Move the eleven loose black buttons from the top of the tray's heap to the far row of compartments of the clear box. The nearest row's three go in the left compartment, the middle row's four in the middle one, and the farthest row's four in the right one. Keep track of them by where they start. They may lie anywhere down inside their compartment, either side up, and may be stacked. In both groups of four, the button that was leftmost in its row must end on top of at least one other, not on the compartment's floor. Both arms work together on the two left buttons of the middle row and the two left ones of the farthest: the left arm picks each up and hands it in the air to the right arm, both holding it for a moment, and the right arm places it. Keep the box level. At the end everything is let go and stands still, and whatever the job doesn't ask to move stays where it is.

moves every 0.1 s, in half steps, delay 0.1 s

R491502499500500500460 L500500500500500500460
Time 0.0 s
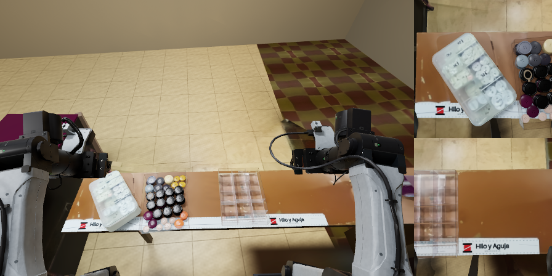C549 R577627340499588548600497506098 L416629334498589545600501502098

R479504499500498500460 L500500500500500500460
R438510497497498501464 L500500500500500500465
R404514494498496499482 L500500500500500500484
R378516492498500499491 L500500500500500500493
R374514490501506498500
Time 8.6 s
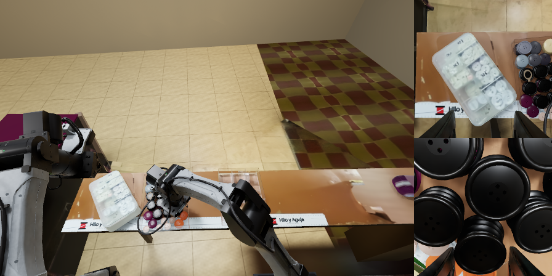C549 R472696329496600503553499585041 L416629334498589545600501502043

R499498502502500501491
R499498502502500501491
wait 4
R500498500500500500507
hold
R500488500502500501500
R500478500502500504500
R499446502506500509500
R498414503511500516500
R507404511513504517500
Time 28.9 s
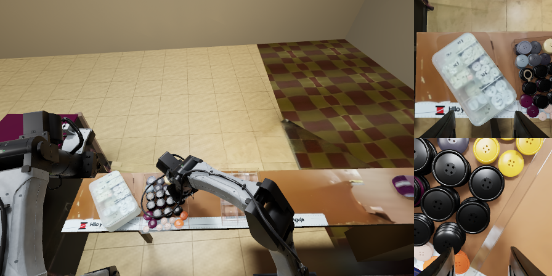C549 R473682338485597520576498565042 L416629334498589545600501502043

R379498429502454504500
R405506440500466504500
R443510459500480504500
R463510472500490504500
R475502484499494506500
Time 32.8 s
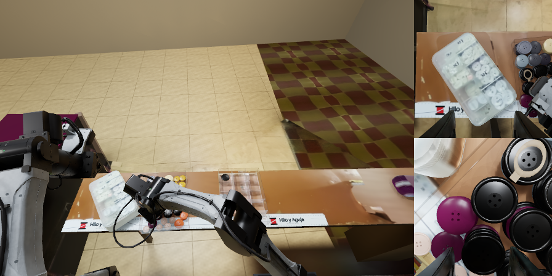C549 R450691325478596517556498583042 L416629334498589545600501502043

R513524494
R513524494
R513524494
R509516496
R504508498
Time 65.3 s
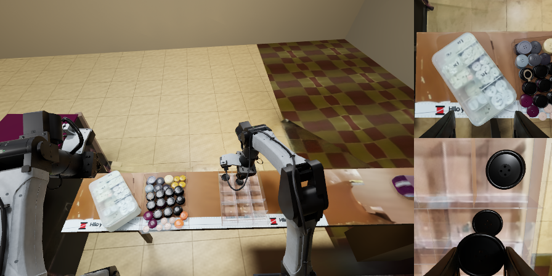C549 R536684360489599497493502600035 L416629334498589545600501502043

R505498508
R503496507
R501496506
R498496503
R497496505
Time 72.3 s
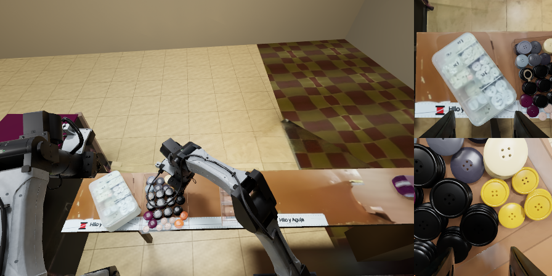C549 R472686349479597509543501590042 L416629334498589545600501502043

R491494499
R491494499
R493494500
R496494502
R497494505
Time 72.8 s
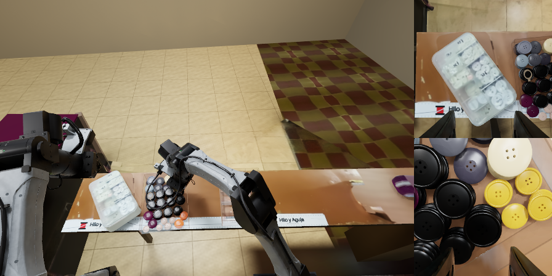C549 R471686348480598510544500590042 L416629334498589545600501502043

R497494505
R496494502
R496494502
R496496502
R497496501
hold
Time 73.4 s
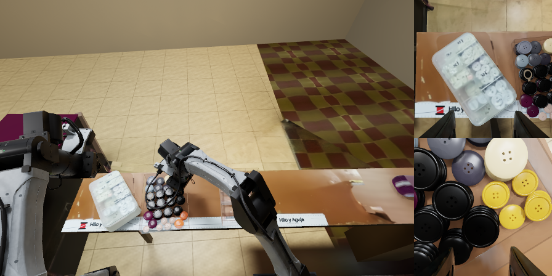C549 R471686349480597511544499590042 L416629334498589545600501502043

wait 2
R497514501
R496526500
R499530497
R505540492495500497500
R508546491494500494500
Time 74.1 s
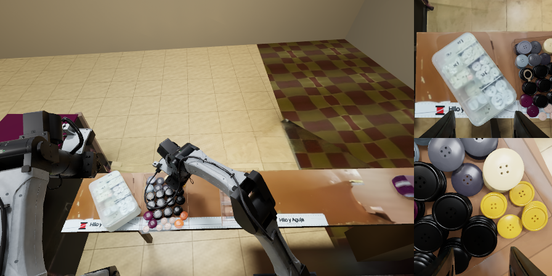C549 R469686350477597513544498590042 L416629334498589545600501502043

R509546489494500494500
R509546489494500494500
R509540489494500494500
R511538490494502494500
R511540490494502494500
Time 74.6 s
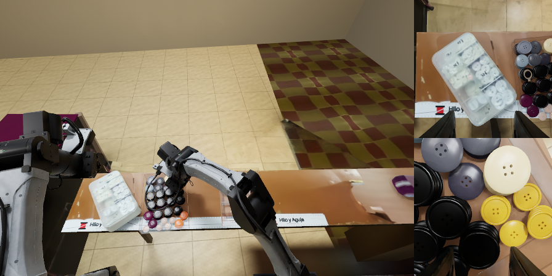C549 R469690350477597513544498590042 L416629334498589545600501502043

R512538489494500494500
R512534489494500494500
R512528489494500494500
R511524490496500495500
R511524490496500495500
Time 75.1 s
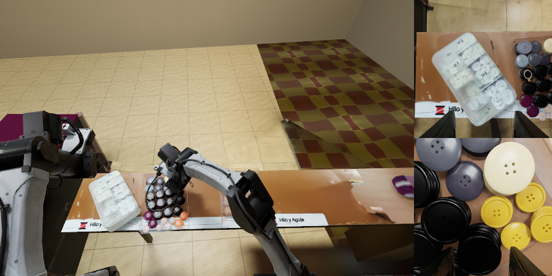C549 R469692350478597513544498590042 L416629334498589545600501502043

R511524490494500494500
R510518492
R506512494
R505506496
R502502497
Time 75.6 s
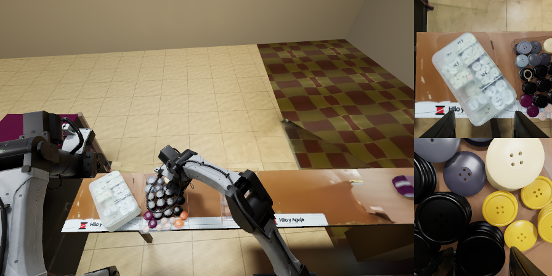C549 R470694350479597511544499590042 L416629334498589545600501502043

R502502497
hold
hold
R500502500500500500490
R500500500500500500490
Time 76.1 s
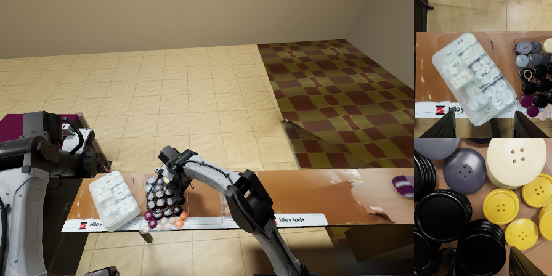C549 R470695349480597511544499590040 L416629334498589545600501502043

R500500500500500500495
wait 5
R500486500502500504500
R499474502504500505500
R499442502508500510500
R498408503512500515500
R515402507512496515500
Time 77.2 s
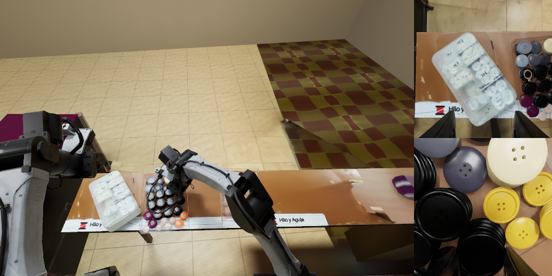C549 R470694349480597511544499590035 L416629334498589545600501502043

R529400514512494515500
R579420521509484508500
R623442530506474501500
R655452538504468498500
R660452539504462498500
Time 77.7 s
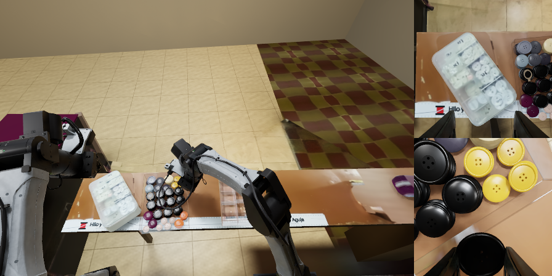C549 R485686350480597510539499592035 L416629334498589545600501502043

R654452533506456499500
R651454531506452499500
R651456531506450499500
R651458534507448500500
R654462533507448500500
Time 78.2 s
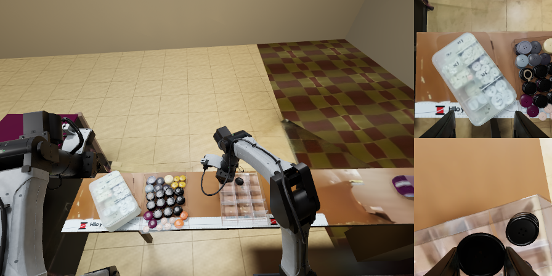C549 R519684356486599501521503598035 L416629334498589545600501502043

R654466533508448498500
R627474530512456500500
R599482531514462500500
R561490524513470501500
R536498518512480500500
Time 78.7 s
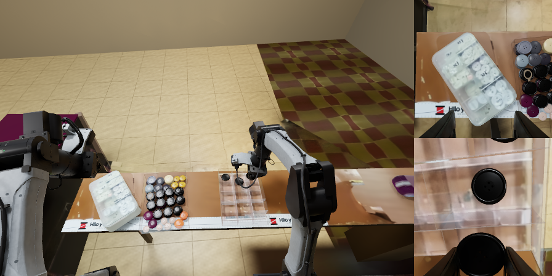C549 R547684360488599496501505600035 L416629334498589545600501502043

R521500511507486500500
R516500508504492500500
R515498507504496500500
R513498506
R510496506
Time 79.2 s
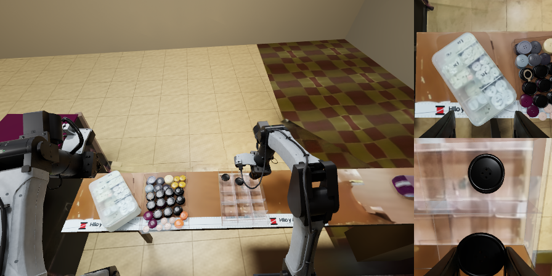C549 R549685361488599497494503600035 L416629334498589545600501502043

R510496506
R512494507
R510494506
R508494505
R505494503
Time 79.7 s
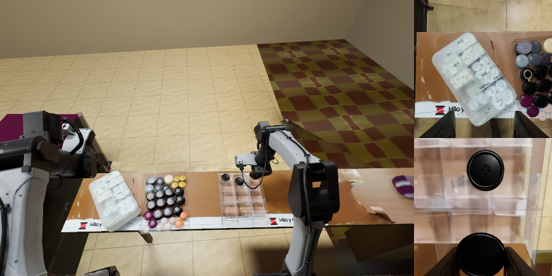C549 R550685361488599497494502600035 L416629334498589545600501502043

R503494502
R502496501
R502496501
R500496500
R500496500
R500496500
R500494500
R499494502
R499496502
R499496502
R499504502
R502512501
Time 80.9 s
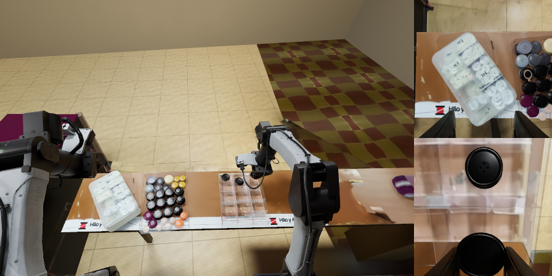C549 R551685362488599498493501600035 L416629334498589545600501502043

R501532498
R501542498
R500538496
R500536496
R500536496
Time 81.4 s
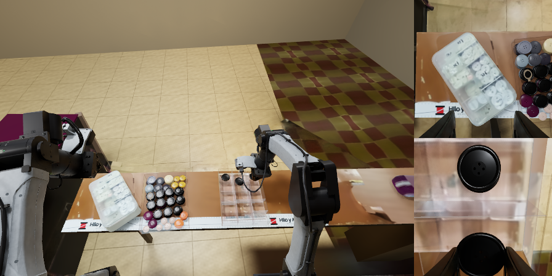C549 R551690362487599500493499600035 L416629334498589545600501502043

R501536494
R501536494
R501538494494500499500
R501536494494500499500
R501538491491500499500
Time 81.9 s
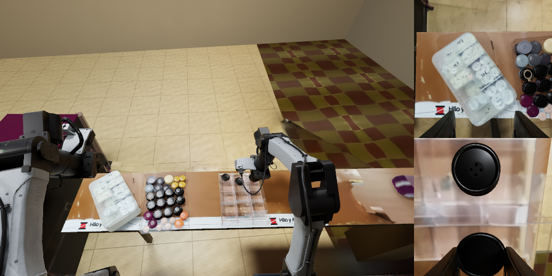C549 R551693363487599502493497600035 L416629334498589545600501502043

R500540493491500499500
R500538493491500499500
R501536491491500499500
R501530491491500499500
R500528493491500499500
